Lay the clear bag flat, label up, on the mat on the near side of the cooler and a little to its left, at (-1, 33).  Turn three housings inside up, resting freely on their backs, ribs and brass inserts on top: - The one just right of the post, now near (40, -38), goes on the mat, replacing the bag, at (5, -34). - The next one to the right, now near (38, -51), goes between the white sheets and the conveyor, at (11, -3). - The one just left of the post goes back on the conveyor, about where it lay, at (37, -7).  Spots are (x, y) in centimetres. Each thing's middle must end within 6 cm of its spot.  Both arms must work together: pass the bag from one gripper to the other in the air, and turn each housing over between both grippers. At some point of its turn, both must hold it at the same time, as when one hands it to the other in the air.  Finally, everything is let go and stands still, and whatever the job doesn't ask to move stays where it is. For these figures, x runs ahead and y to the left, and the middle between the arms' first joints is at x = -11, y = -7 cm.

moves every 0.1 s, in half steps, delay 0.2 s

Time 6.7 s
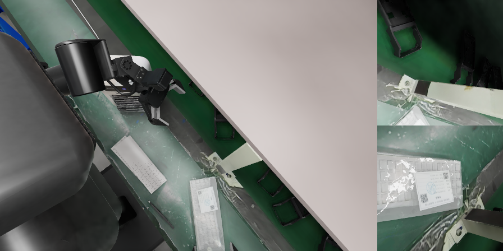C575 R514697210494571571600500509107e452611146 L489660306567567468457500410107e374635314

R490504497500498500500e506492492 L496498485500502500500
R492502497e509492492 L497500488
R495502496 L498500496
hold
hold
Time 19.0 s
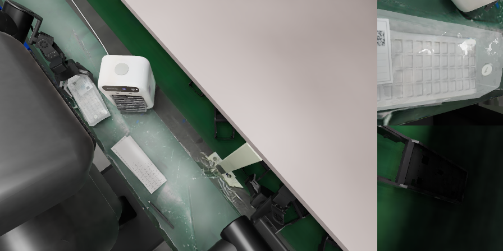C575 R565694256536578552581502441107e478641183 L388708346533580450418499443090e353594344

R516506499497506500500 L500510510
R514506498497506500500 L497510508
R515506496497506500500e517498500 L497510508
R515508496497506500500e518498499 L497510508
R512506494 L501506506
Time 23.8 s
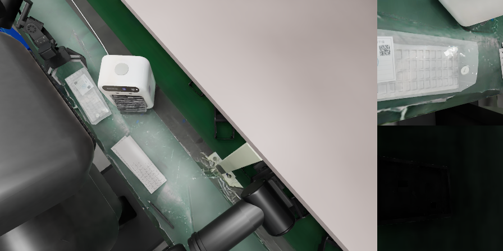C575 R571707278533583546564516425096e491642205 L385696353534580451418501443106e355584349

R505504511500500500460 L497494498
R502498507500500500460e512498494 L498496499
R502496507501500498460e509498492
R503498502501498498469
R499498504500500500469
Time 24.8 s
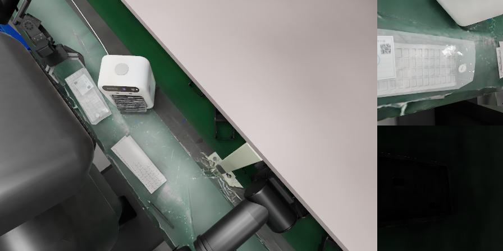C575 R571707280533583545564516425078e494641204 L384694353534580451418500443106e356581351

R497470500e509496477
R499476494
R494478498
R497476500
R497480500
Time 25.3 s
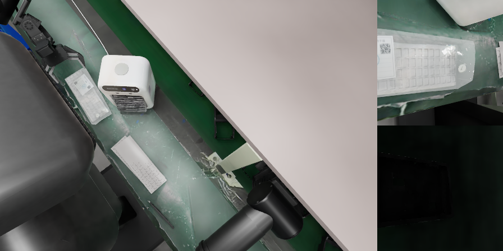C575 R570701278533583545564516425078e495641200 L384694353534580451418500443106e356581351

R496482502e511496481
R498490503e515494479
R502490497
R497488500
R496484502
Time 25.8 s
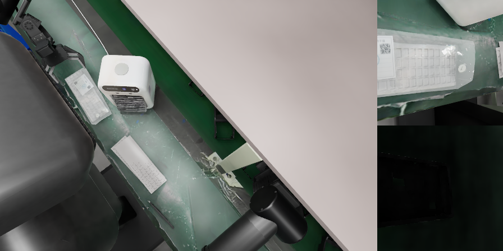C575 R570698278533583545564516425078e496640198 L384694353534580451418500443106e356581351

R499490502
R499496504e507496490
R499498504e507496490
hold
hold
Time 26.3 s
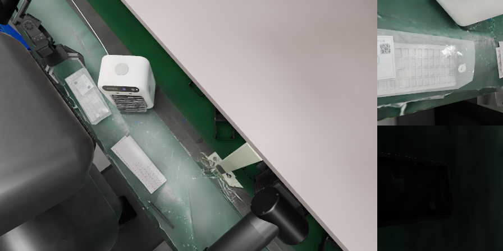C575 R569696278533583546564516425078e497640197 L384694353534580451418500443106e356581351

R500498503
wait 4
R496496492504498501490 L504500488496498499493
R493492482508498503490 L508498476492496497493
R485490459514496505490 L511496451486494495495
R480486446520494507490 L516492437482492494500
R475486432520494507490 L518492429479490495500
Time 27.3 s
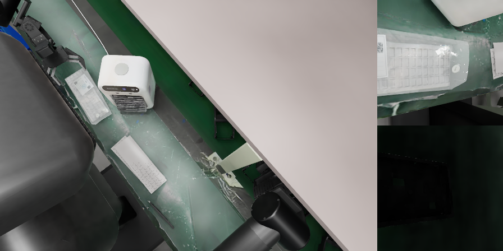C575 R567693276530580553565523428078e496639191 L386693349537577448419499441099e356582350

R471486434521494508490 L519492427478490496500
R464486437523494509490 L522492427476490495500
R460488436521494508490 L525492429476490495500
R455488440521492508490 L526490430478490493500
R453490443520492510490 L528490431478488493500
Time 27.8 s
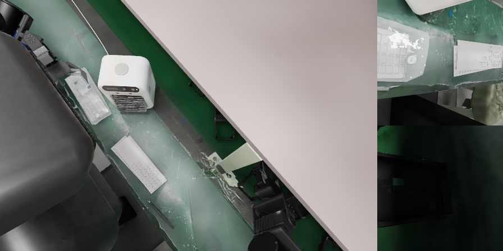C575 R560688263520568571568543440078e489635172 L392691331546564438425491435099e354584348

R450490446520494510490 L530492432478488493500
R448488449521494508490 L532492432476490495500
R447488451520492510490 L537490436475490494500
R445488453520492510490 L542488439476488492500
R446488455520494507490 L542490439479488492500
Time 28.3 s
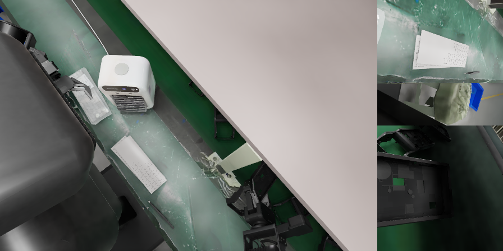C575 R548683251510552585568559456078e478629159 L400688315555547432431480430099e350590342

R441490455518494509490 L542490439478488493500
R440488456520494510490 L545488441476488492500
R445488457520494510490 L547488443476488492500
R443490456520494510490 L549488444476488492500
R444490459520494510490 L549488444476488492500
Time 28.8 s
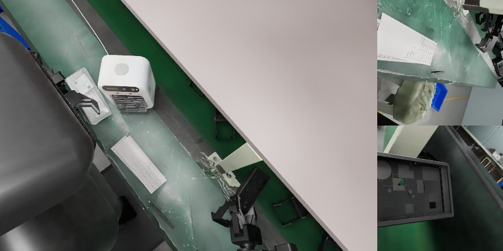C575 R534678242500534594566571474078e469622151 L411685300566529431437470428099e347598335

R442490460520494510490 L550488445476488492500
R443486463522494511490 L552488446476488492500
R439484468525494511490 L553486447474488491500
R438482472525492511490 L553486447474488491500
R436480486526492512490 L555486449476488492500
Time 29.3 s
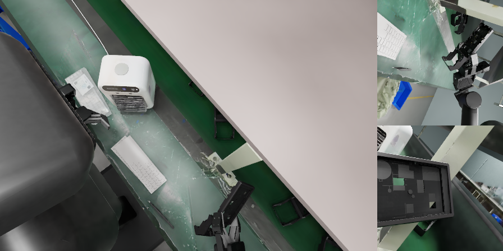C575 R520672234492512599562579495078e461618149 L423682287574510434443458430099e346607324

R438478494529492511490 L555486451474488491500
R437476508531490512490 L557486453474488491500
R441476519531490512490 L557488453476486492500
R450474535531490512490 L557486455474486491500
R456472542529492511490 L557488455473488493500
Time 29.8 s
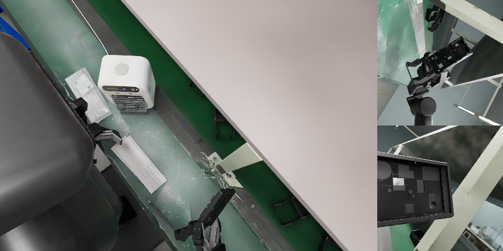C575 R505666233483485597553582522078e456619150 L437678275582491443448446434099e349618312

R462472549526492509490 L561488458474488491500
R467474552524492508490 L561486458474488491500
R470474558524492508490 L561486458474488491500
R472476559523492509490e515524523 L561486458474488491500
R473476557523494509490e519522521 L562488459476488492500
